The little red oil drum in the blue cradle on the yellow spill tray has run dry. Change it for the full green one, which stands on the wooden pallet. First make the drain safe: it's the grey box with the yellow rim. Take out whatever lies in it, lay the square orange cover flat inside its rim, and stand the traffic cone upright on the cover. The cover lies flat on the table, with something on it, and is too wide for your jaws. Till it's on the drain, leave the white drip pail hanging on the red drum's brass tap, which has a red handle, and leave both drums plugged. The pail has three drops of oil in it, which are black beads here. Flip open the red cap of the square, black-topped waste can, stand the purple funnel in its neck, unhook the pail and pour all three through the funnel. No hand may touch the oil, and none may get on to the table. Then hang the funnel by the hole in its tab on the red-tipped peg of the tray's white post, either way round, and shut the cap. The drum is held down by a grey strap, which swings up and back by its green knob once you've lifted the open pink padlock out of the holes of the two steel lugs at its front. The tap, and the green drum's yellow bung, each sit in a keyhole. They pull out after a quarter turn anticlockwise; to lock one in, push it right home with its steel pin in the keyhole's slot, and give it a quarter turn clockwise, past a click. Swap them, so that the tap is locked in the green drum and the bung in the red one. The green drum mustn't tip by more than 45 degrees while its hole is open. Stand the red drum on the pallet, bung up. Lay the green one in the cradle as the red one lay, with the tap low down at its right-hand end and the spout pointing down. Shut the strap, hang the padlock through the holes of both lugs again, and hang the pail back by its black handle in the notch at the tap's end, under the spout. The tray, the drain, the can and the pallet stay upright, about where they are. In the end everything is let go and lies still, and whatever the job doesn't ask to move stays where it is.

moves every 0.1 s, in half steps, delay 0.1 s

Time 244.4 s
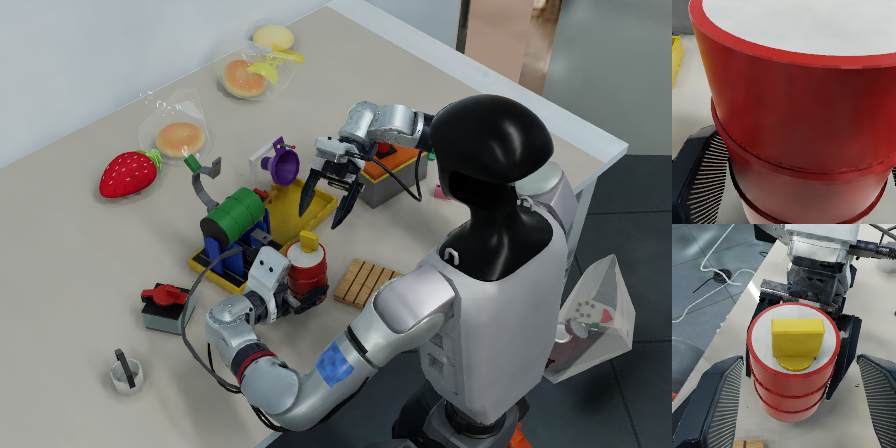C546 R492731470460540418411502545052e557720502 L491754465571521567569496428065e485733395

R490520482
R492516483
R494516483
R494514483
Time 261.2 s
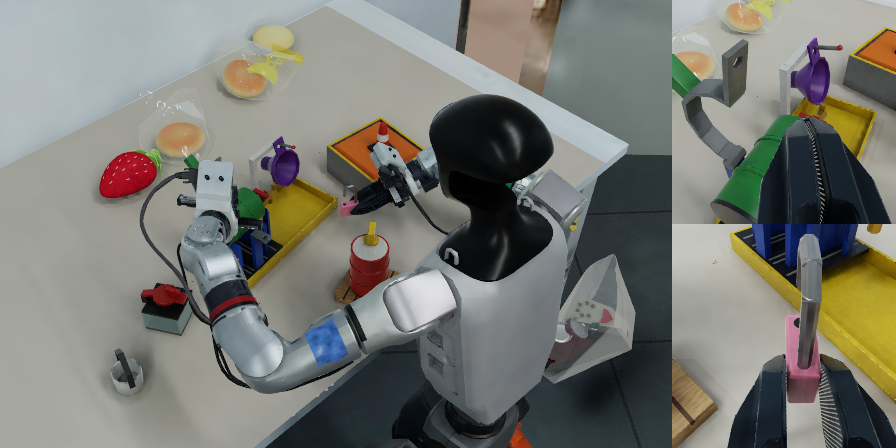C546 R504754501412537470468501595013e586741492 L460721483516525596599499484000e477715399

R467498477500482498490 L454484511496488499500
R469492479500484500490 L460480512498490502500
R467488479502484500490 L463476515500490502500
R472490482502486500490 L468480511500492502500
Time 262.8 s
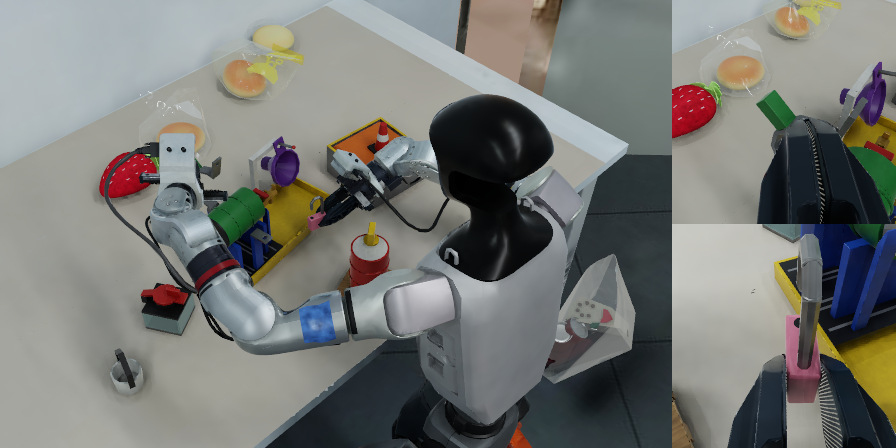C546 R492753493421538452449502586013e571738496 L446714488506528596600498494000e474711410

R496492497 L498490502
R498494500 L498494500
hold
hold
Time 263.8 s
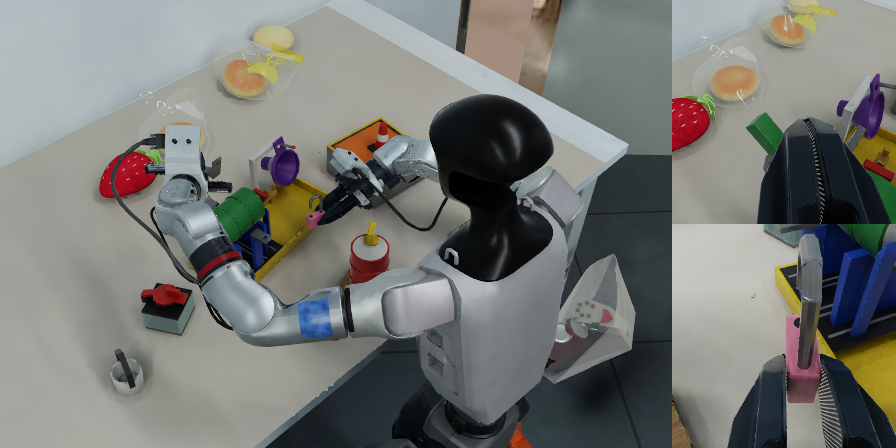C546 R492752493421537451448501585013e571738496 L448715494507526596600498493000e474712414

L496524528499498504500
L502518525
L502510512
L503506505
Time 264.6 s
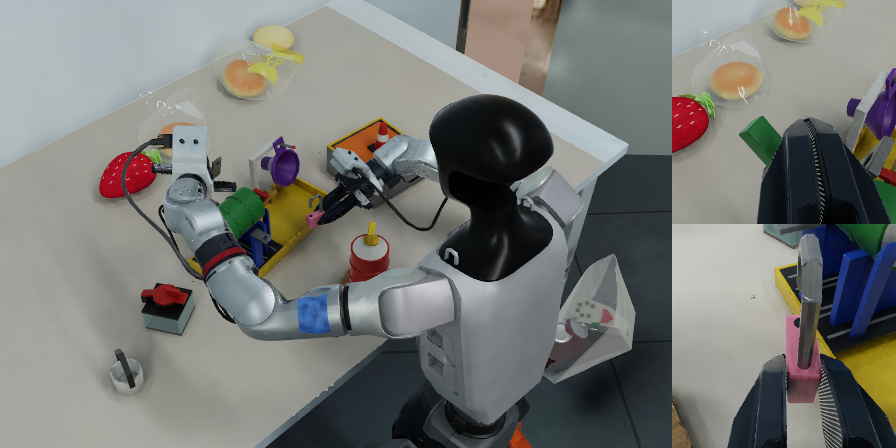C546 R492752493421537451448501585013e571738496 L449721497505528596600500495000e475715415

L564506463
L573512458
L575520460504506499500
L568526465504506499500
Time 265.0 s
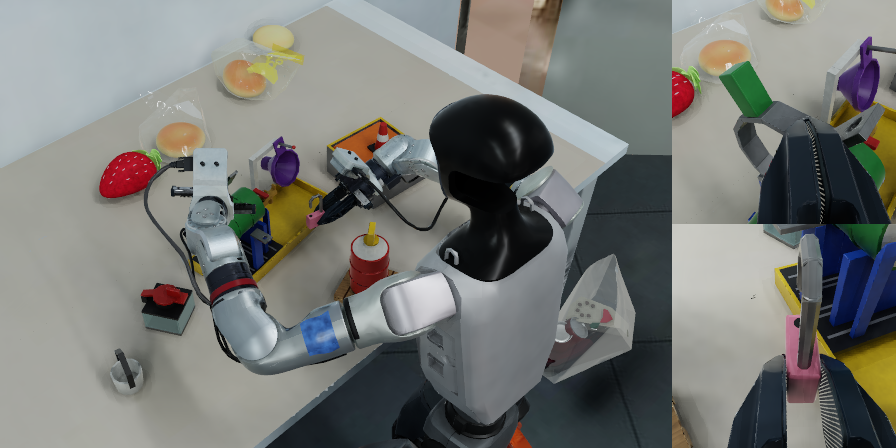C546 R492752493421537451448501585013e571738496 L458727489504530595600500496000e476718404

L561530469506504501500
L550542473506502501500
L542544478506502501500
L526526488506502501500
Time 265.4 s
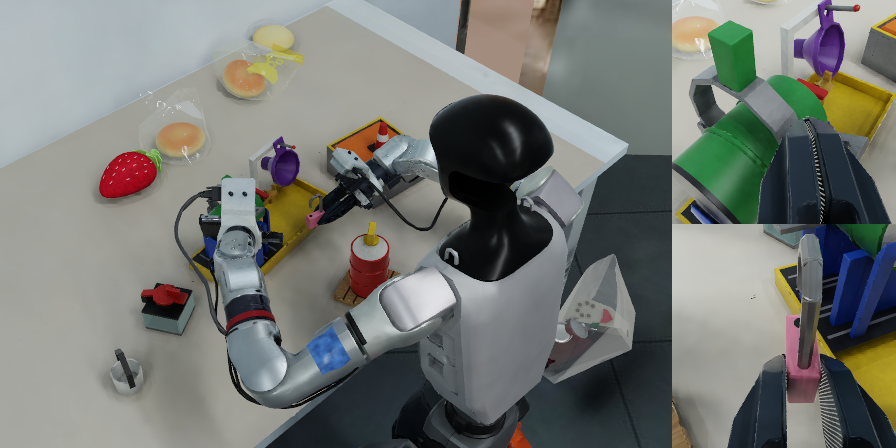C546 R492752493421537451448501585013e571738496 L467734484505529596600499495000e479722396

L516528490
L511530492
L511536492
L509530493
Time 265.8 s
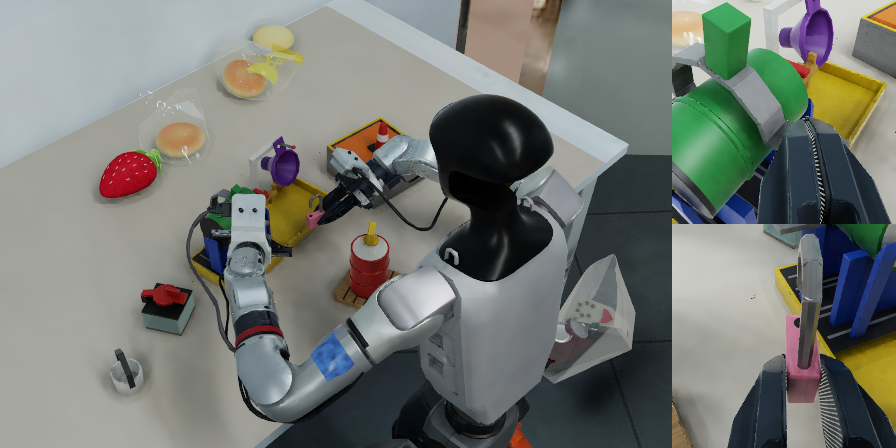C546 R492752493421537451448501585013e571738496 L470739482506526596600500494000e482725393

L507528495
L507526495
L505528495
L503526494
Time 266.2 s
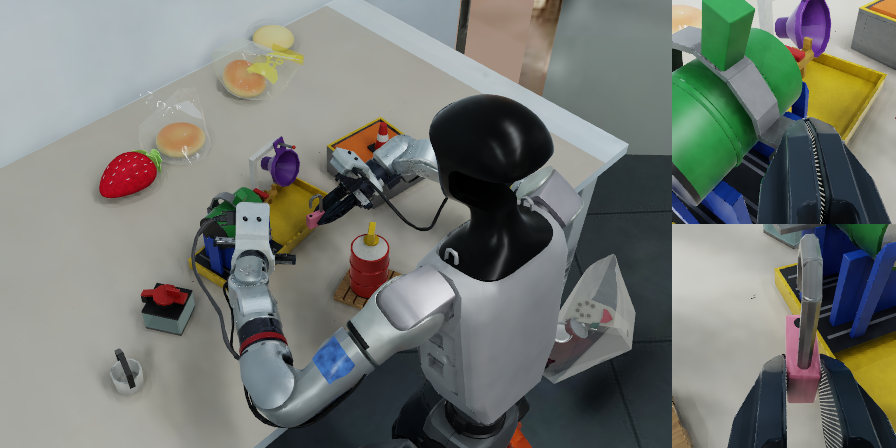C546 R492752493421537451448501585013e571738496 L471742482506526596600500494000e483727393

L503526494
L503526494e510518497
L503522494e510516497
L501514496
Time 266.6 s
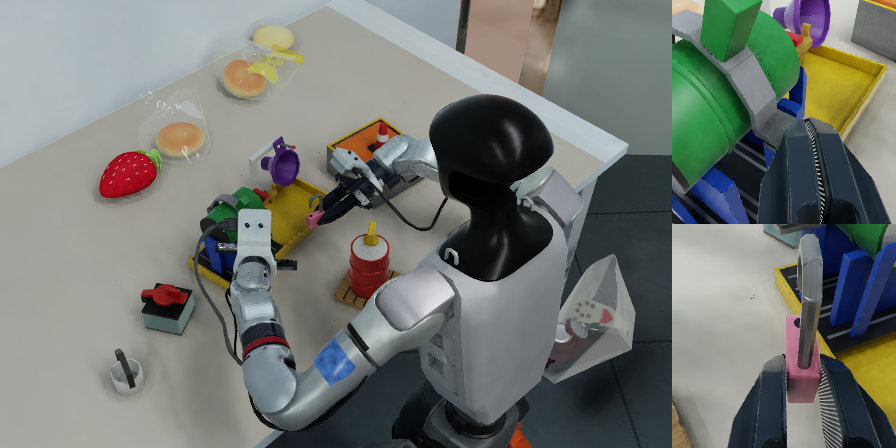C546 R492752493421537451448501585013e571738496 L471745482506525597600500494000e484729392

L499510494
L499510496
L499510494
L501510494
L501510496
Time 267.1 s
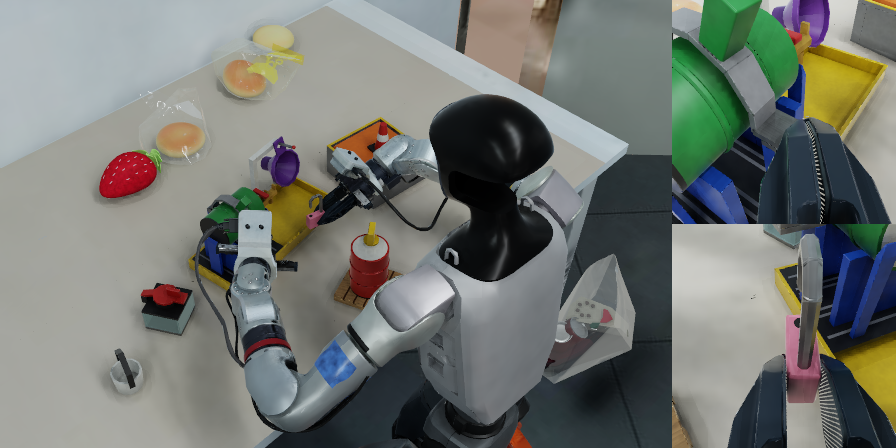C546 R492752493421537451448501585013e571738496 L471745482506525597600500494000e484730392

L500510498
L502510498
L502508498
L496482485
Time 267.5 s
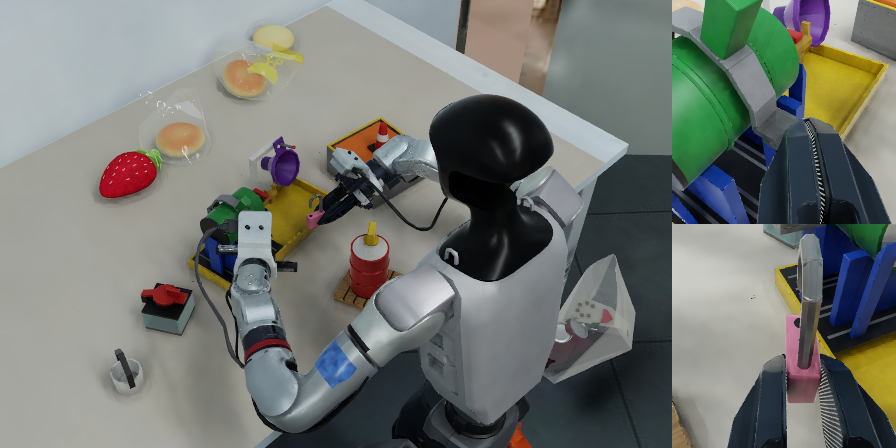C546 R492752493421537451448501585013e571738496 L471745482506525597600501494000e484728391

L492458471
L480438461506494499500
L473414464522492499500
L474424474524492500500
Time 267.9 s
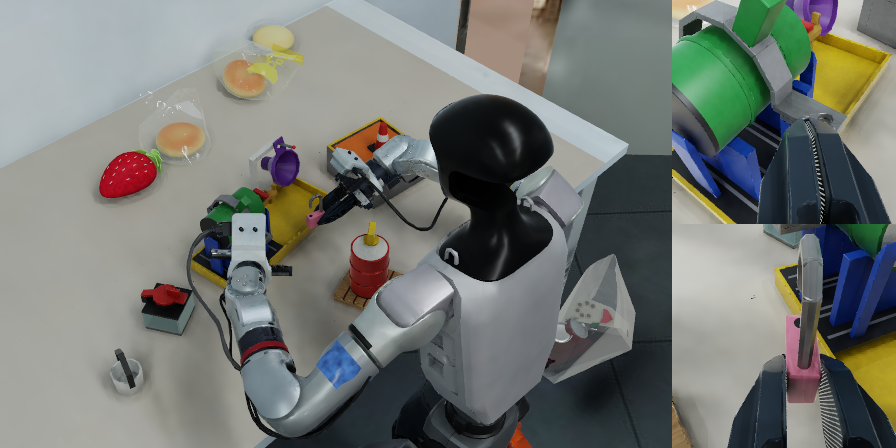C546 R492752493421537451448501585013e570738496 L468741474502527596600499498000e485724387

R480504485502498498490 L468422473526490502500
R458506472502496498490 L462422468526488502500
R454512469503496496490 L462428468524488502500
R458518472503498494490 L476444484520492503500
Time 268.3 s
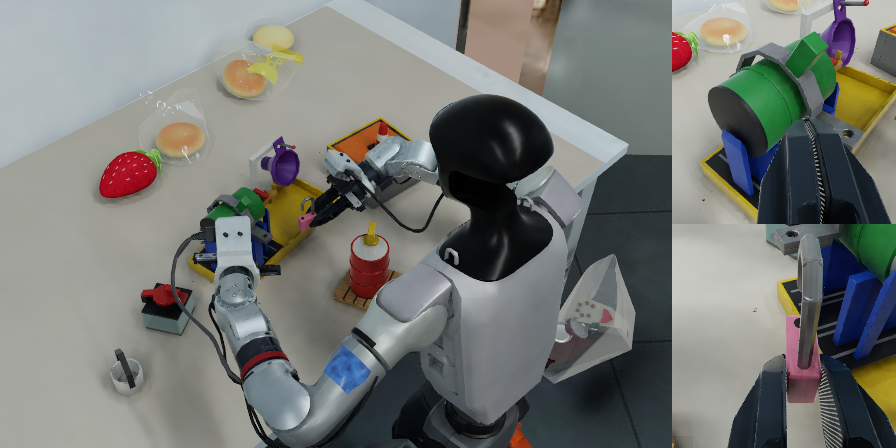C546 R487751490422537450446500584013e567738496 L463733469497519598600498504000e487722382

R460516472505498497490 L488464496512496502500
R463512474 L496478501508498501500
R471510480 L498484502
R474508482 L498486502
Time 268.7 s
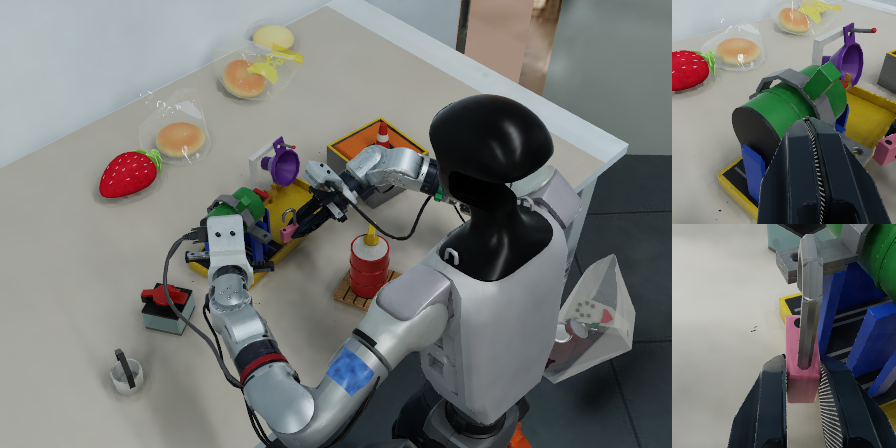C546 R480753485423538449445500584013e561737494 L461729468494514599600498506000e488721381

R477504480 L500486502
R484504486 L500488500
R488504488 L500490500
R488504488 L500496500
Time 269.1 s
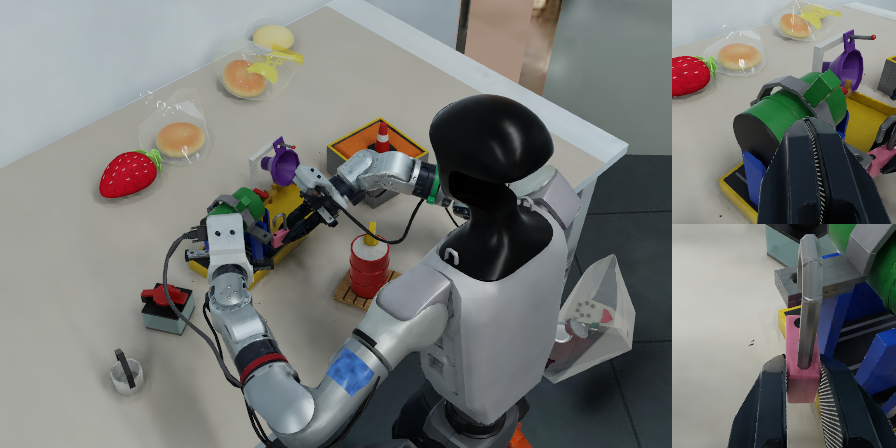C546 R477753483423539450446500584013e557737493 L461728468494512599600498506000e488721381

R484502487
R484502486
R484504486
R490502488
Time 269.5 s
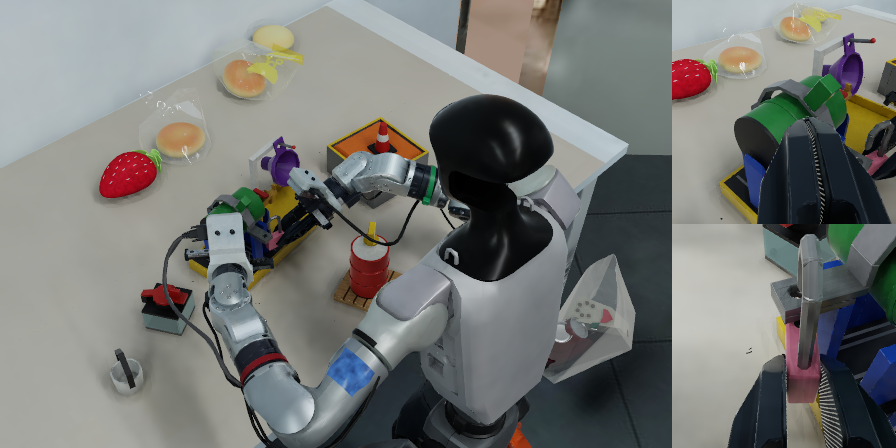C546 R475753482423539450446501584013e556737492 L461727468494511599600498506000e488721381

R493502493
R497502493
R497502493
R499500494
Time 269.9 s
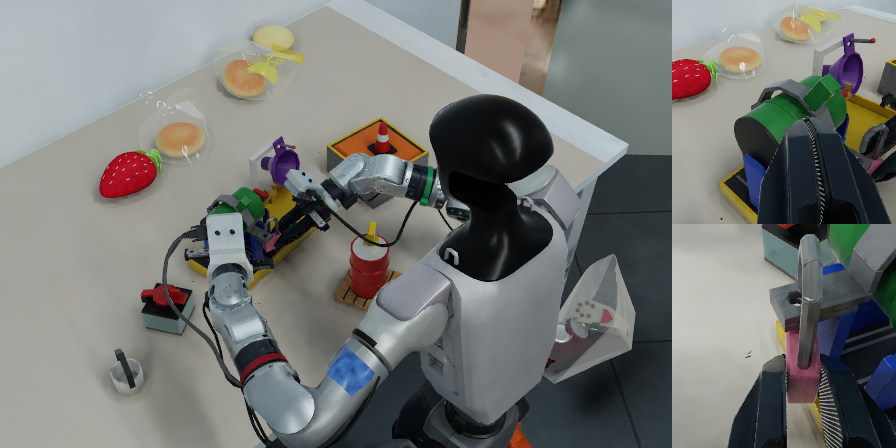C546 R474754481423539450446501584013e555737492 L461727468494511599600498506000e488721381

R499502494
R499500494
R499500496
hold
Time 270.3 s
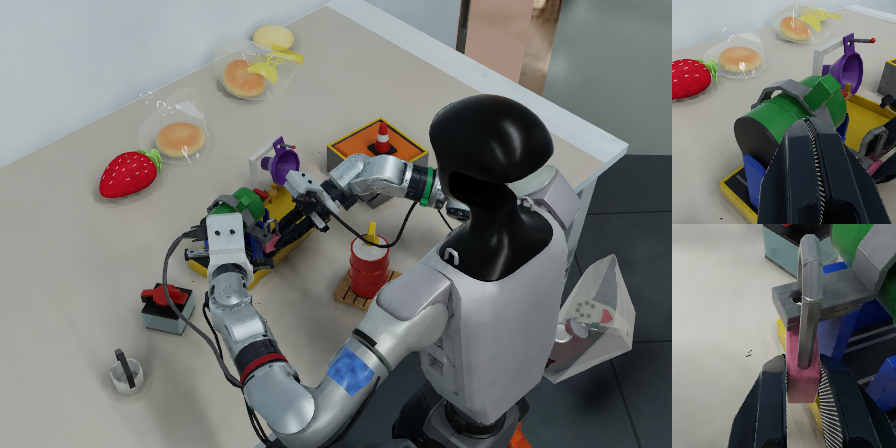C546 R474754481423540450446500584013e555737492 L461727468494511599600498506000e488721381

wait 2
R498500498
R498502498498502502490
R498504498
R500506500
R502508500
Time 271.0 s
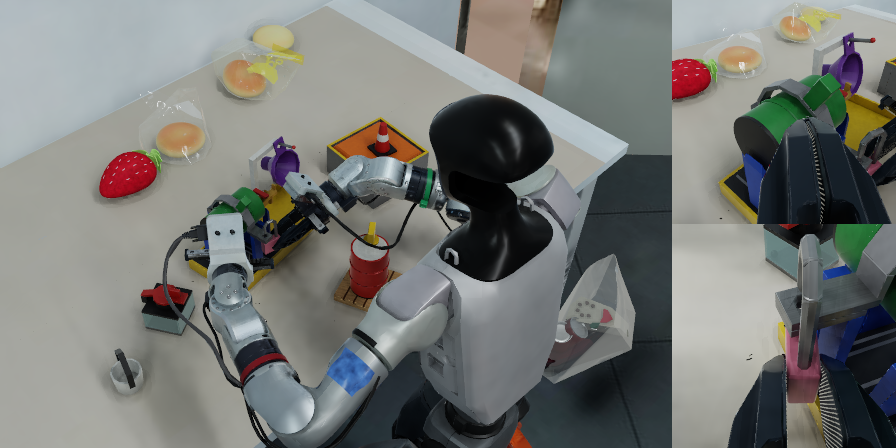C546 R473754480422539450446499584013e554737491 L461727468494512599600498506000e488721381

R502512502
R502518502
R502522502
R502520500
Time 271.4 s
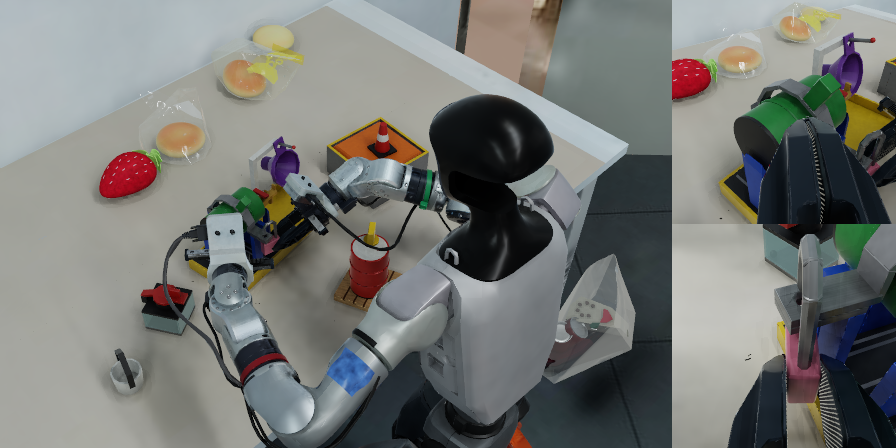C546 R473755480422538450446499584013e555737491 L461727468494512599600498506000e488721381

R502520500
R502520500
R504524501
R504518501
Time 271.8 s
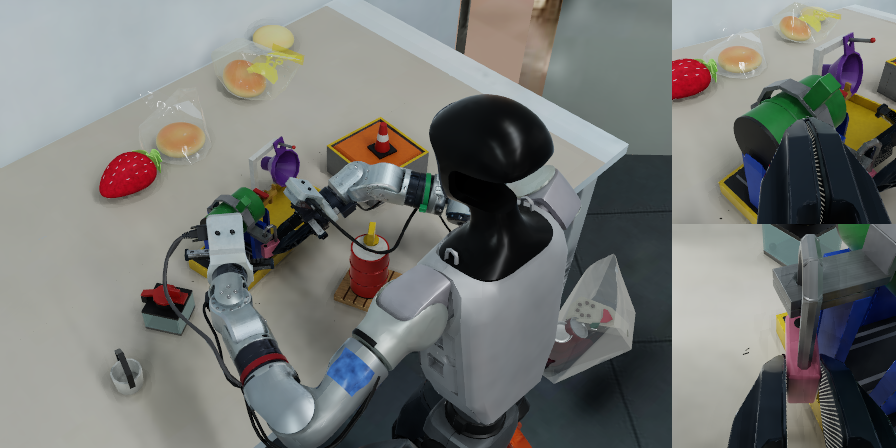C546 R473757480422538450446499584013e554738490 L461727468494512599600498506000e488721381

R502512500
R502508500
R502508498
R502506498
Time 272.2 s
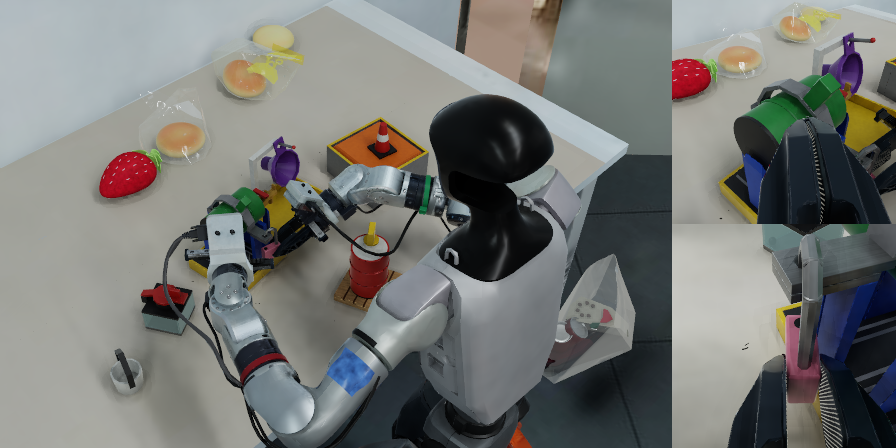C546 R473758480422538451446499584013e555738490 L461727468494512599600498506000e488721381

R502506500
R502506500
R502504500
hold
hold
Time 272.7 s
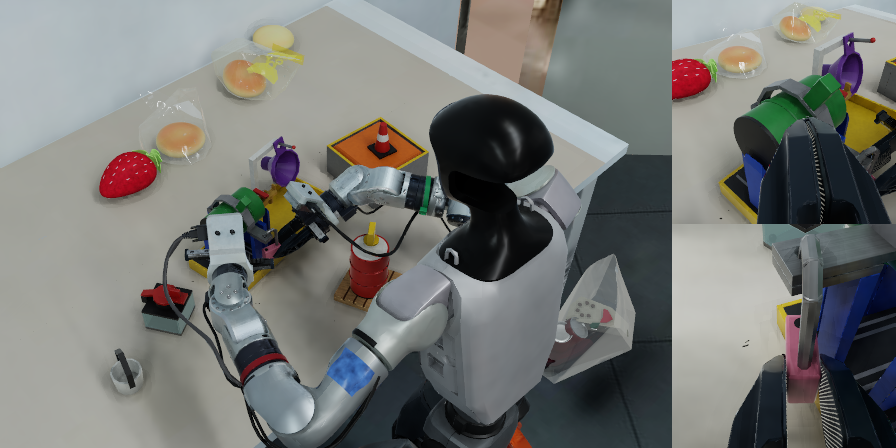C546 R473759480422539451446500584013e555738490 L461727468494512599600498506000e488721381

hold
R500500500500500498533 L485508476492492497540
R500500500500500500533 L471518449487484494540
R500500500498500500524 L463514438485480494540
R500500500500500500505 L461508438487480494530
L459508437484480496517
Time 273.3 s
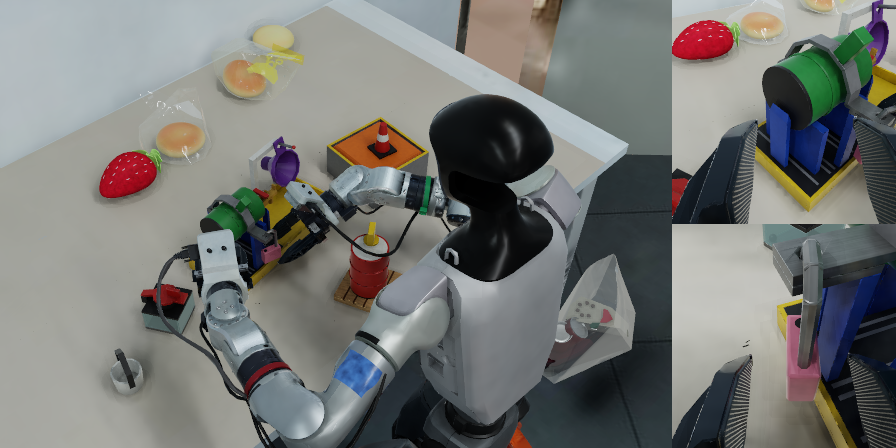C546 R473759480422539450446500584043e555738490 L456732459485522597599495516048e491718376

L459510437484478496506
L457510437484478496500
L457512433485478494500
L457514433485478494500
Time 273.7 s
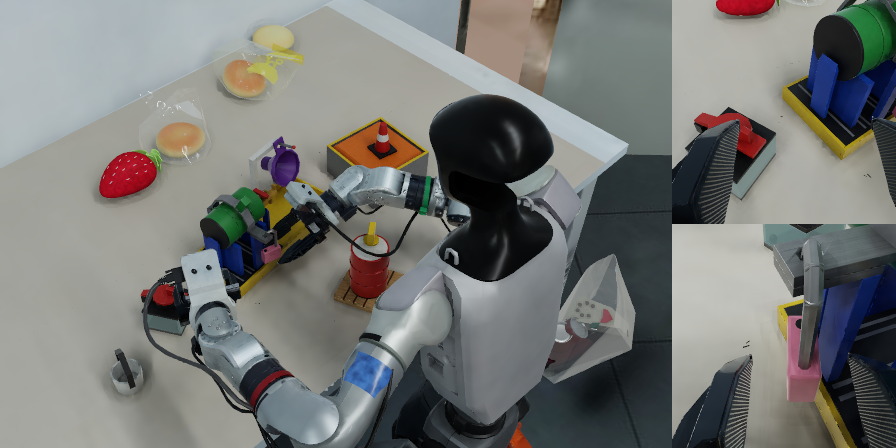C546 R473759480422539450446500584043e555738490 L450736448475533591596494529059e495714372

R515492508 L458516431485476492500
R530482519 L456518431485476492500
R537474524 L458518431485476492500
R540470528497502504500 L456522429483476493500
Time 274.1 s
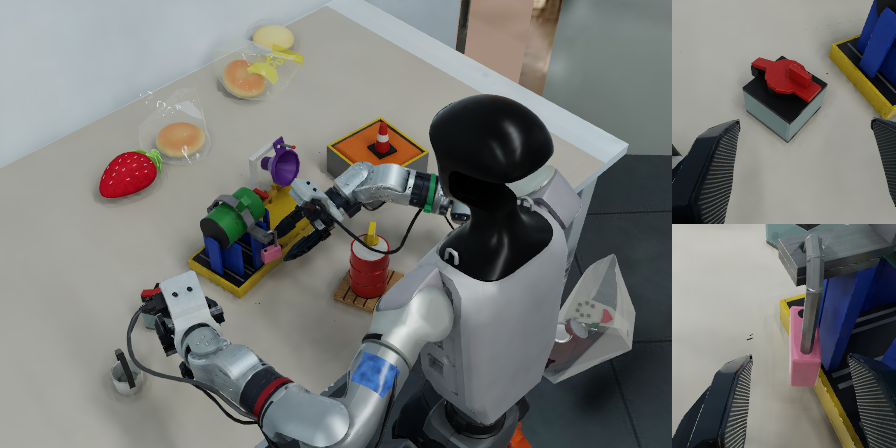C546 R477757483422539450446500584043e558739492 L443740435464545582590494543059e497711370

R545470535495506505500 L456524427481476493500
R543470537495506505500 L457524433483478493500
R544466543494510511500 L458532445481476493500
R549468552494514513500 L458542455481476491500
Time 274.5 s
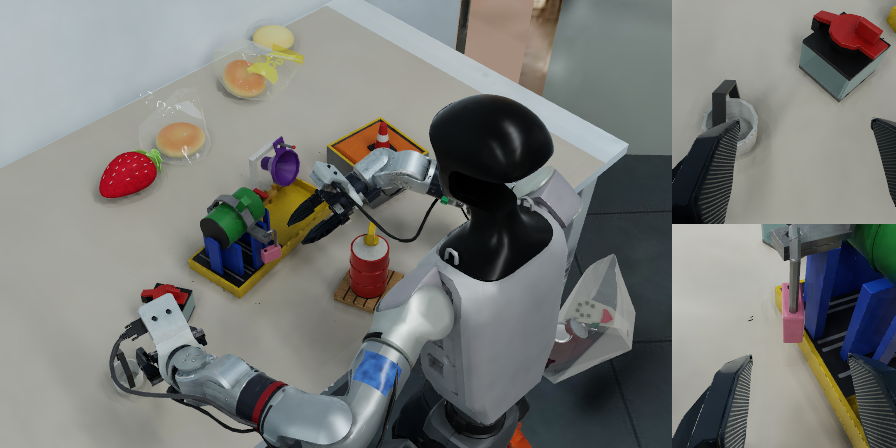C546 R484754488420537452448501586043e565739494 L437744426457553573585494553059e497710370

R550468556494516515500 L463552460479476491500
R548464556493516519500 L464566472479474489500
R550464560493518519500 L465576489479474489500
R550464560493518517500 L469582493480476487500
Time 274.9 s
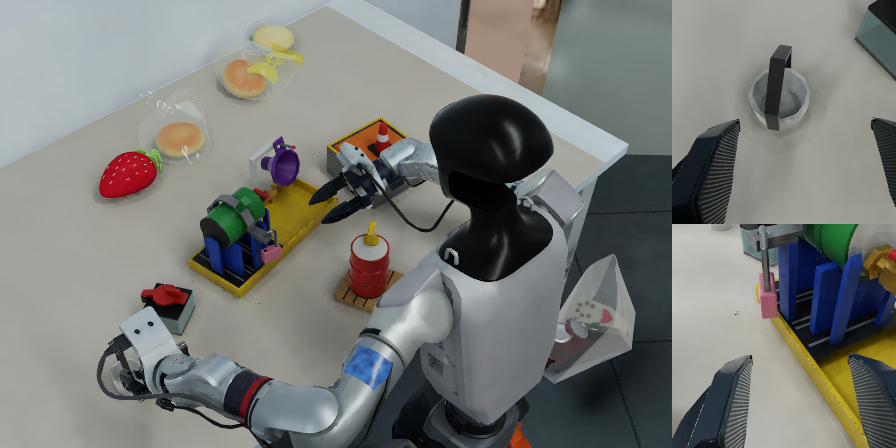C546 R493750497414528458457501590043e574740494 L430751423451561562577498564059e493710373

R550464560493518517500 L482558487485484490500
R552466560493518517500 L497542477487490490500
R550468558495518518500 L503520482493494495500
R534476541498512512500 L499506492
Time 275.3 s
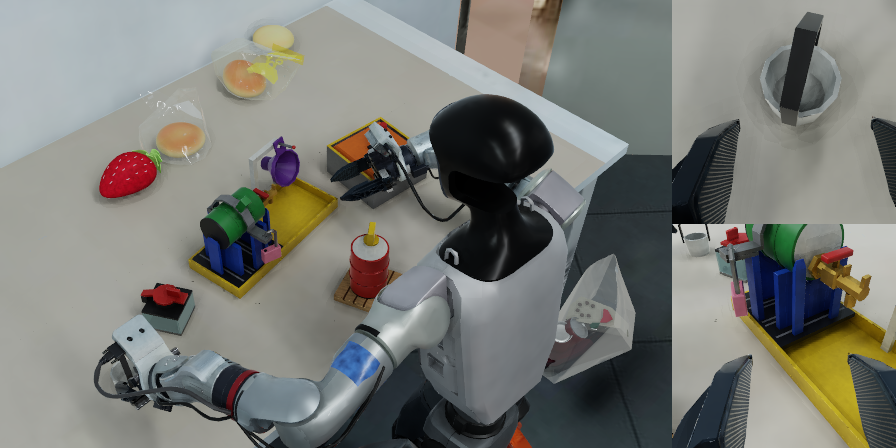C546 R501745506408518466466502594043e581741494 L427760422449568553572499569059e489713377

R529482535499510510500 L499502494
R529486535497510508500 L499502494
R529488535497510508500 L499500496
R526488530497510506500
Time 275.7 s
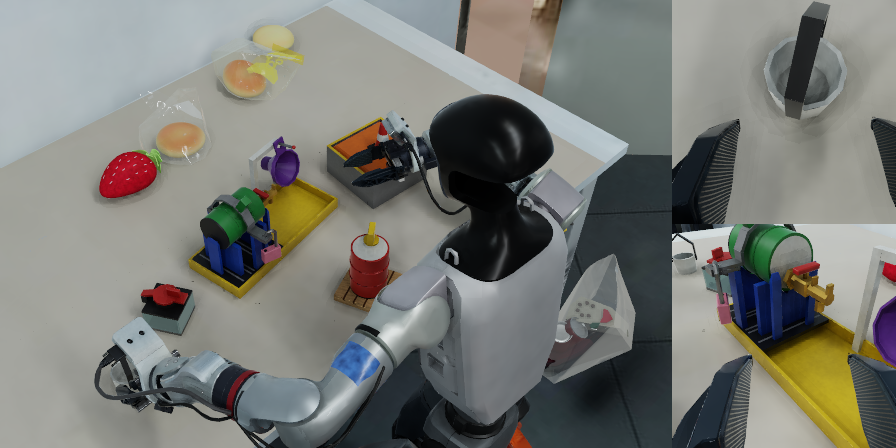C546 R506741512405511471471502596043e585741493 L427761422449569552571500570059e489712377

R523490526499508506500
R521492523499508504500
R519494521499506504500
R519496521498506502500
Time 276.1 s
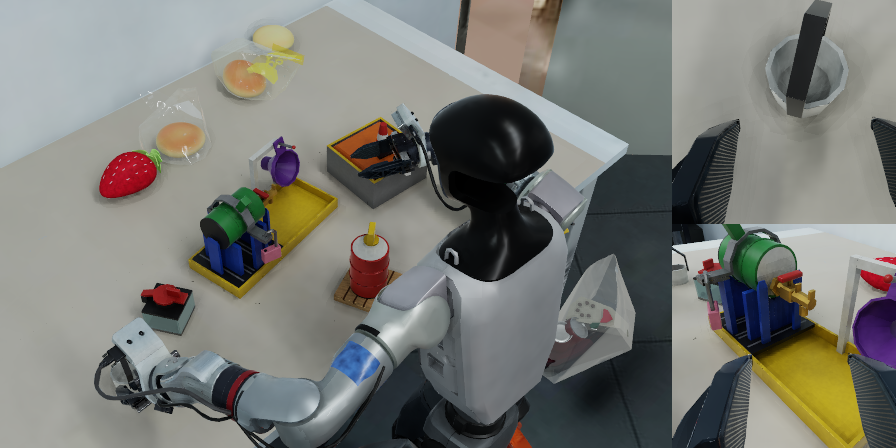C546 R508740514404508474474502597043e586741493 L427761421449569552571500570059e489712377

R517496521498506502500
R515496518500506502500
R512498514
R511500510
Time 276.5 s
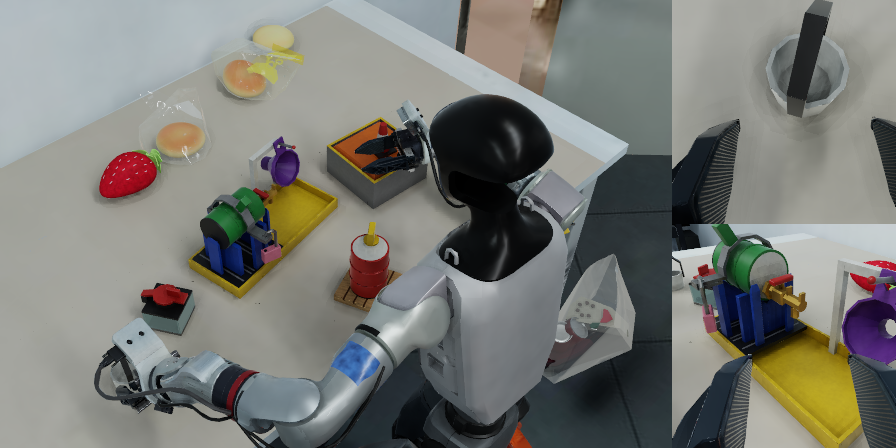C546 R510739516403507476476502597043e587741493 L427761421449569552571500570059e489712377

R509502507
R509502507
R507500507
R507500507
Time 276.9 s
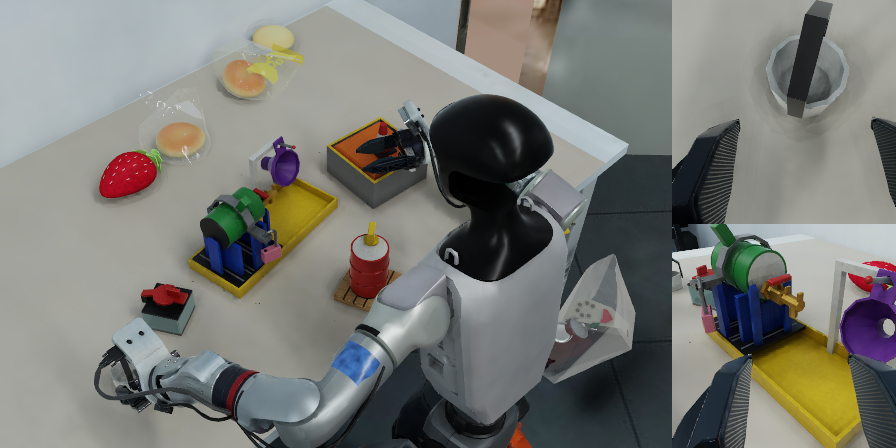C546 R510739517403506476476502597043e587741492 L427761421449569552571500570059e489712377

R505502505
R503502505
hold
hold
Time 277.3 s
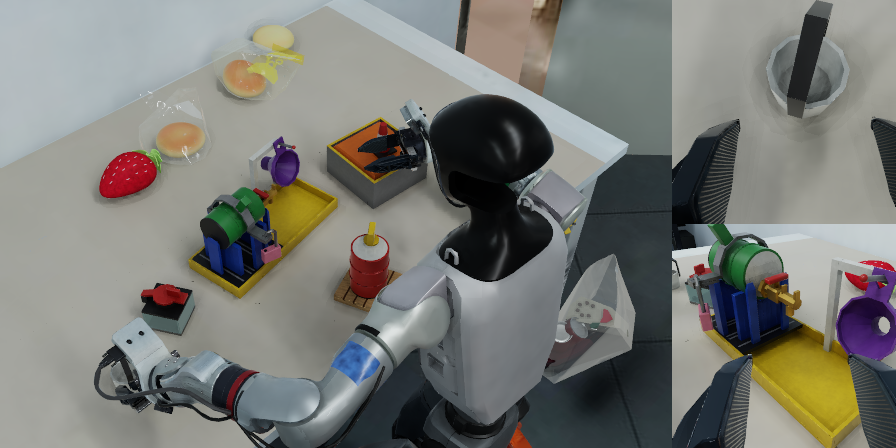C546 R511739517403507477477502597043e588741492 L427761421449569552571500570059e489712377

hold
hold
L490520513493502507500
L483534522488502512500
L485538518488502512500
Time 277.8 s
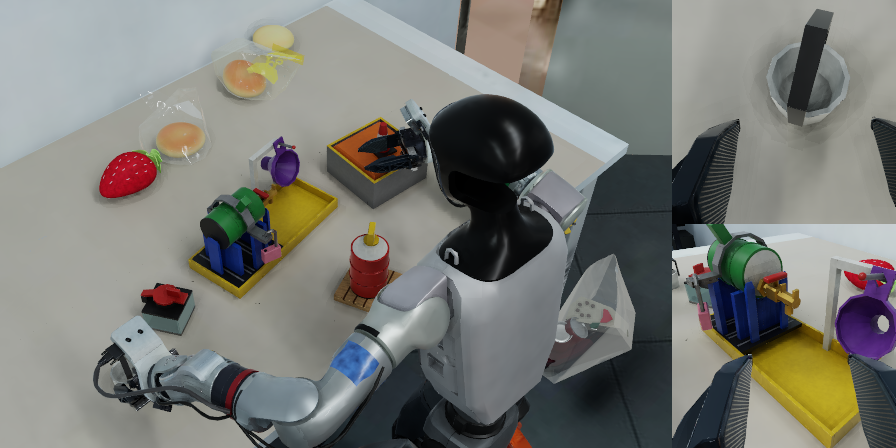C546 R511739517403507477477502597043e588741493 L426761424447567552571502570059e488713378

L491546507487500504500
L489538508492500503500
L488536510492502501500
L493528503492502501500
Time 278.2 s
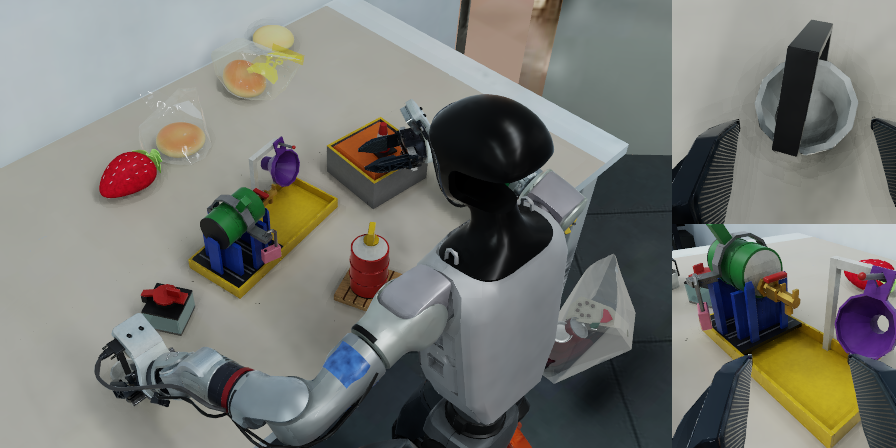C546 R511739517403507477477502597043e588741493 L423767427444567548571508570059e486719382

L495522505
L497520508
L495520509
L495518509
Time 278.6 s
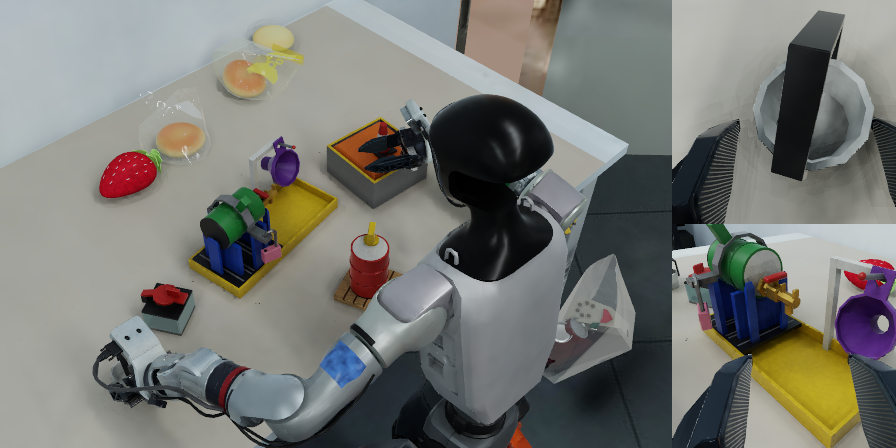C546 R511739517403507477477502597043e588741493 L421769427444568547571510570059e485721385

L493518509
L495516509
L499512506
L503506505
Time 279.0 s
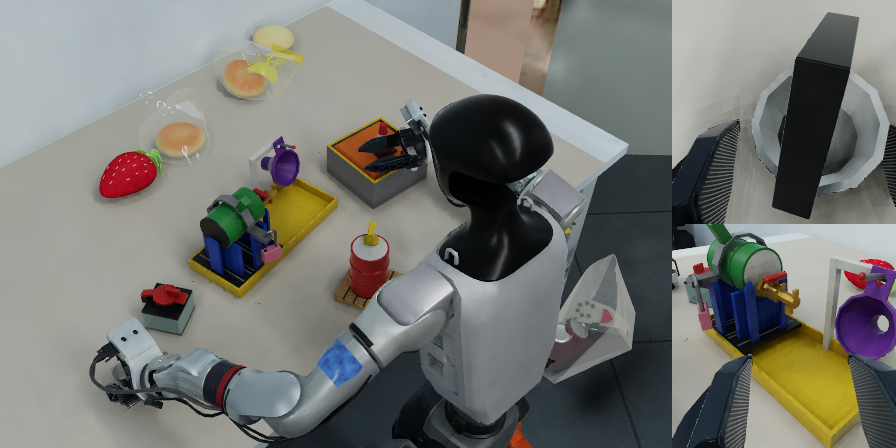C546 R511739517403507477477502597043e588741493 L420772428444569547571510570059e484723387

L505504507
L503504507
L503504507
L503502507
